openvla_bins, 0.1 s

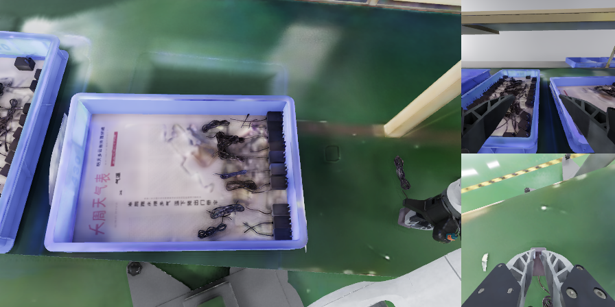R 478 181 813, -11 49 87, -92 -37 9, 15. L -544 171 556, 0 -82 57, 100 4 6, 79. Camera 868, 5 -35 -93

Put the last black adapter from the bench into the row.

114 121 119 130 120 109 22 128 128 128 128 128 128 255
